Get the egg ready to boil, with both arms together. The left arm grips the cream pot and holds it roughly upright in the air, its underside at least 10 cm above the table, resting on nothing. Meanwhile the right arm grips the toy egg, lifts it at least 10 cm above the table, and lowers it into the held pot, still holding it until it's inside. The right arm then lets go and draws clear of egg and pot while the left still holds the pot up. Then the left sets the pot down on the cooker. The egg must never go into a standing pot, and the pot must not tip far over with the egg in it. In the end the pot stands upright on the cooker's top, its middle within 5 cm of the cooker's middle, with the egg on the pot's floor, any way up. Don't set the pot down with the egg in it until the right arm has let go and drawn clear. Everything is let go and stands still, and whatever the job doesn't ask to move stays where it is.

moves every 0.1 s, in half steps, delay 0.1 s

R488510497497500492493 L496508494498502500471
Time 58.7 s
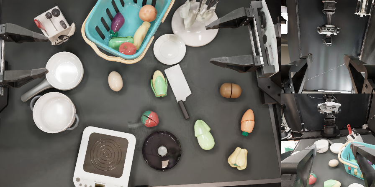C581 R530628293400500493493503600071 L453629288600502506494507600071

R478520494495498486493 L495518486496504502471
R459534491490498473500 L490530471494508504483
R445542488485498465500 L487540461492512503500
R435552487480502454500 L486554453488514505500
R429558484476504448500 L482562448485514507500
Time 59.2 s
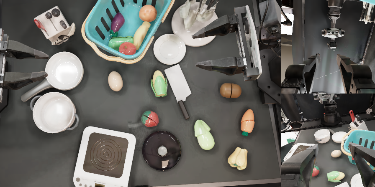C581 R524637292402519492494512599065 L451635283600504501499512599042

R429558482474508446500 L482564448485512509500
R431556481474512448500 L484564451485512513500
R435552481476518450500 L485564457487510515500
R435548481482520450500 L485562463489508517500
R437544483488524451500 L487558463492506519500
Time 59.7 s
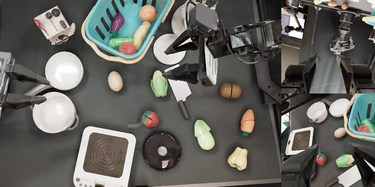C581 R509653289418557494515532594065 L448649272599511490507523597042

R441544485488528453500 L487556465496504520500
R443542483491534457500 L487556465500504522500
R445540486495538459500 L486556469502502522500
R447536484501542464500 L488556471506500525500
R447534486505546466500 L488554471508500527500
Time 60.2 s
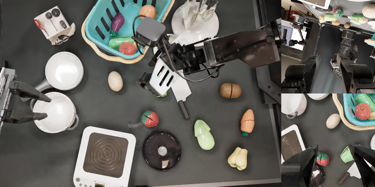C581 R497668287449586508556525579065 L444662264595528487505526596042

R449532486508548473500 L490550471512498527500
R451530488512550477500 L492544469514498527500
R453528488517552483500 L492544469518496527500
R455526488521554488500 L492546469520494530500
R459520489521548494500 L494540471520492528500
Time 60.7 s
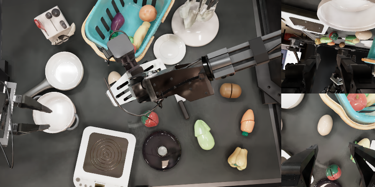C581 R488679285475592530585505553065 L442674259587548494499515599042

R463514489520540500500 L496534474518494524500
R469504491516530503500 L500524480513494517500
R475496492514524505500 L501516482509496511500
R480486494509514507500 L503508486508498507500
R487480493506508506500 L501502488
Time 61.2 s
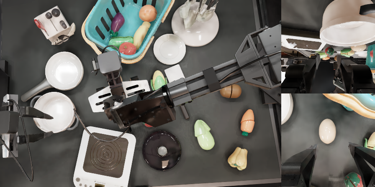C581 R483688284491588546596495528065 L440682256579562505492502600042

R489474493503504508500 L503498490
R491470493501502508500 L505494490
R491468493501500508500 L505492490
R492470493501500508500 L505490488
R492468493501500508500 L505490488
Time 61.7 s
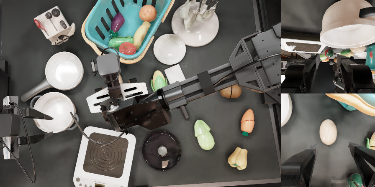C581 R482688284492587548597495525065 L440683256578562506492500600042

R492472493499500508500 L503494492
R494474496 L502496496
R496480498
R498486500
R498492500
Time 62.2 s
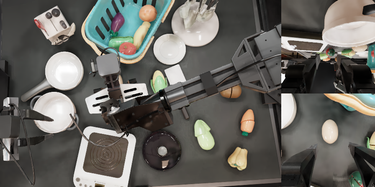C581 R481686284490587548597498525065 L440682255578562506492500600042

hold
hold
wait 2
R497518508 L504512496
R491530513 L509522493
R492556525 L508540495
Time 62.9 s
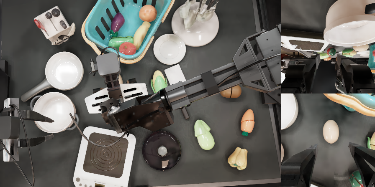C581 R481685283488587548597499526065 L441682254579562505494501600042

R493578538 L506550498
R498584546503502492500 L504550504
R501578544503502492500 L499548512
R503564534502502494500 L495538514
R506554527502500494500 L495530516
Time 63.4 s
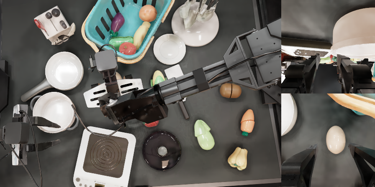C581 R478694288486587547597501526065 L443690251579561503494502600042

R508544521503500492500 L495522518
R509538517503502492500 L495516518
R511532515501502492500 L494510520504496502500
R509526513500502494500 L495508518
R509526513 L494508520502494502500
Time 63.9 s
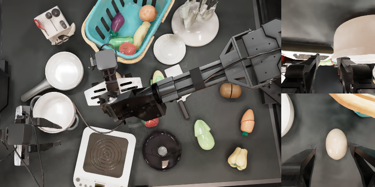C581 R477698290486587548596501526065 L443693251579561503495502600042

R509524511502500494500 L492508519
R511526511502502494500 L495508516
R509520509 L497504510
R505512508 L500502506
R502506504
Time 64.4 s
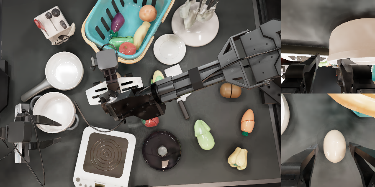C581 R478700291488587548597499526065 L442694253578562505493501600042

hold
R502504500
hold
hold
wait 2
R500500498500500500460 L500500498500502500460
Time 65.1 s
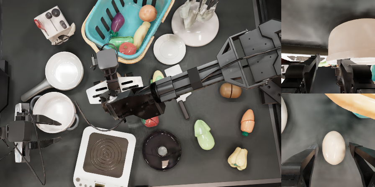C581 R478701292489587548597498525065 L442694253578562505493501600042

R500500498500498498460 L500500498500502500460
R500500500500498500460 L500500498500500500473
R500498500500500500460 L500500500500500500493
R500500500500500500460 L500500498500500500493
R500498498498500500460 L500500500500500500493
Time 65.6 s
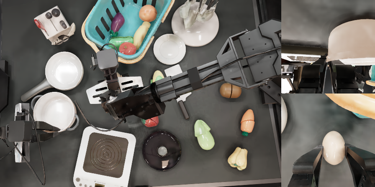C581 R478701292489587549597498525041 L442694253578562505493501600008

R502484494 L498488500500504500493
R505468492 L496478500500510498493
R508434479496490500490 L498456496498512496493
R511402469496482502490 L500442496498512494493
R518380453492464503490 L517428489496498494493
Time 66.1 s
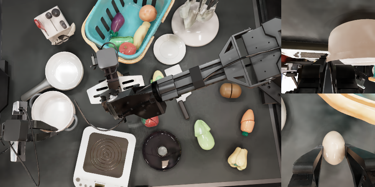C581 R480697291490587548596496528041 L442689253579561501498500600008

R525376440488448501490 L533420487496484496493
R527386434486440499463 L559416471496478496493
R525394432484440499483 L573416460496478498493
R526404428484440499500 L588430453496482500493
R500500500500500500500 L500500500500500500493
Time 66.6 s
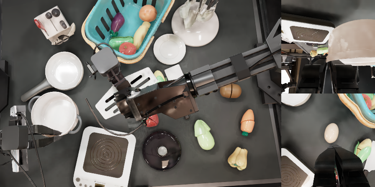C581 R485674280477592533577497564000 L450674249579560510488500599008

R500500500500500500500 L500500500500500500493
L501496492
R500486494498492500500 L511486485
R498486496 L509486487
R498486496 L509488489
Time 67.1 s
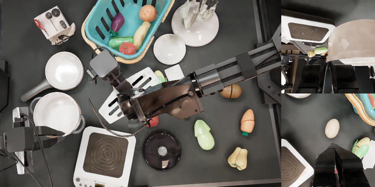C581 R486674279477592531574495567000 L451675250578561512485499599008

R498484498 L509488487
R496496500498500504540 L509488487
R496512504498502504540 L507490491
R495534510496508502540 L504494494
R495548514496512500534 L502496496
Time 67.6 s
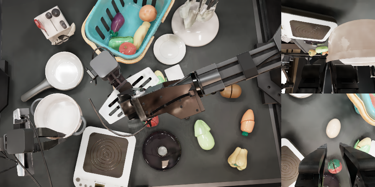C581 R486675278476592530574497568037 L452674249579561511486500599008

R492560519494516498521 L500498496
R492568519492520495509
R492570519492520495500
R492570519494518496500
R491566517496512498500
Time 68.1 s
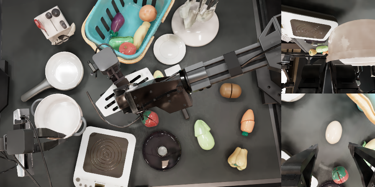C581 R484685282480594528581500558064 L452673248579560511486500599008

R491566515498506498500
R493560515
R495554516
R497544512
R499536512
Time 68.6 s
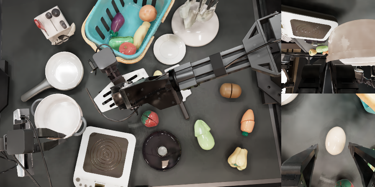C581 R482695284481594527583501556064 L452673248579560511486500599008

R499526508
R502522506
R504518506
R502514504
R504514504
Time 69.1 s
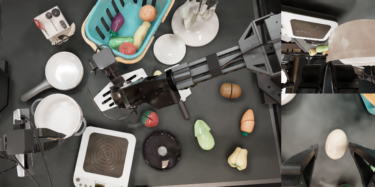C581 R481698285480594527583501556064 L452673248579560511486500599008

R504516504
R502512504
R502506502
hold
hold
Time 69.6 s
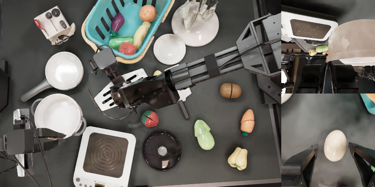C581 R482699286482594528584500555064 L452673248579560511486500599008

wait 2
R502506502500502498500
R506514506502502496500
R506516506
R504510506
R502504502
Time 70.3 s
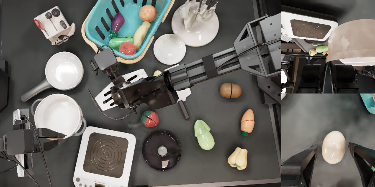C581 R482701286483594529584498554064 L452673248579560511486500599008

hold
hold
hold
R502502502500500500460
R502502502500500500460
R500500502500500500460
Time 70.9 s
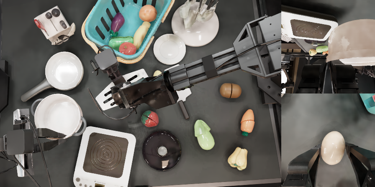C581 R483702286484594529584498554046 L452673248579560511486500599008

R500498500500500500460
R500498500500500500460
R500498500500500500460
R502482498
R504464496
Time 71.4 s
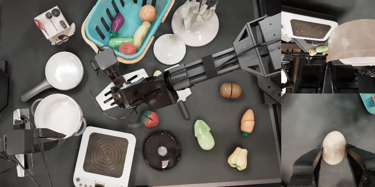C581 R483702287484594529584498554042 L452673248579560511486500599008

R509430485498490500490
R512398475496478504490
R516374455492460505490 L504486498
R525370438488446505490 L508472497
R528376420486438503490 L531462484498496500493
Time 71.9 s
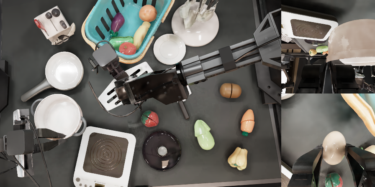C581 R486687284481595524575498567042 L452672248579561511487499599008

R527382412486436503490 L552460474498492500493
R524392404486436503490 L577468464498490502493
R518394395486436505490 L592478455500490502493
R509398388486436505490 L600484450500492502493
R505402384485434507490 L604486448498494502493
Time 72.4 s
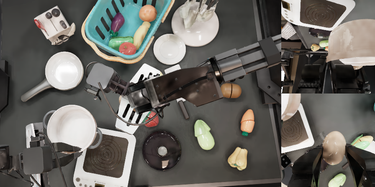C581 R491666267475597504534505594042 L466666239578561514483500598008

R498420396486442505490 L594490455498494502493
R491434405486450505490 L583492462498494502493
R486460429490460503490 L564492471
R484478445492468501490 L550492480
R487488461494480502490 L533492491
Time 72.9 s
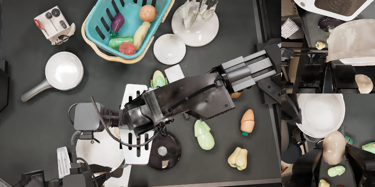C581 R489653249476596486494513599042 L484665228576563516480499598008

R490492471494486502490 L522492498
R492492479496492502490 L516490503
R495494484496494502490 L512490505
R497492486 L508490507
R497492486 L508490507
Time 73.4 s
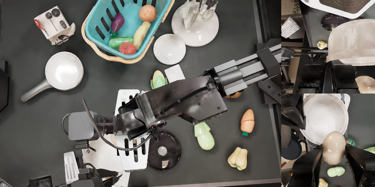C581 R488653247477596483490515598042 L486665227576563516479500598008

R495492488 L506490506
R497494490 L506490506
R499496492 L506492506
R498496494 L504492504
R500498496 L502494502
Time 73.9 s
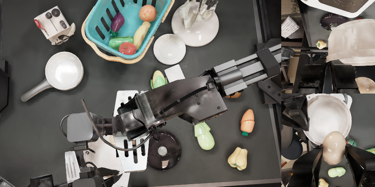C581 R488652246476595482489516598042 L486665228576563517479499598008

L502492500
L500492498
L500496500
L500496500
hold
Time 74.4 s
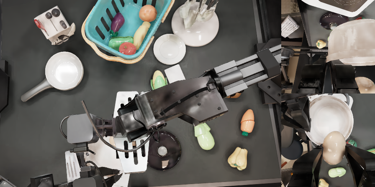C581 R488651245476595482488516598042 L487664228576563517479500598008

hold
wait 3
R492512497
R485524493
R471540488
R463546483
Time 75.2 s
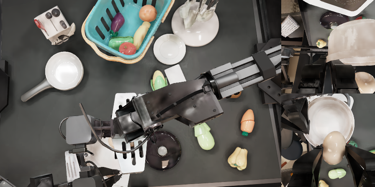C581 R486654245477596482488516598042 L487664228576563517479500598008

R461552481
R464552479
R467546481
R471538484
R479526488
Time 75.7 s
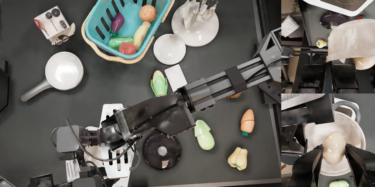C581 R479666241477596482488516598042 L487664228576563516479500598008

R483516491
R489506493
R492502495
R494498496
R496496498
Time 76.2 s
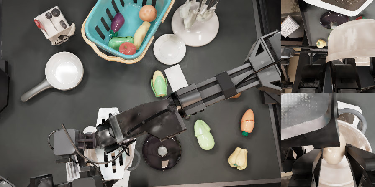C581 R477670240477596482488516598042 L487664228576563516479500598008

R496494498
R496496498
R496494498
R498496498
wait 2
R500498498500500502514
R500498500500500502509
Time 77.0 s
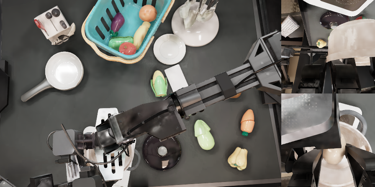C581 R476670240476595482488516598042 L487664228576563516479500598008

R500500500500500500506
hold
R504500502
hold
R510484505
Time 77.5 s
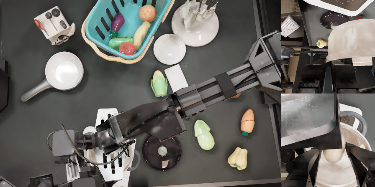C581 R476670240476595482488516598050 L487664228576563516479500598008

R519468512
R542440521
R556414530
R575406542
R588410549
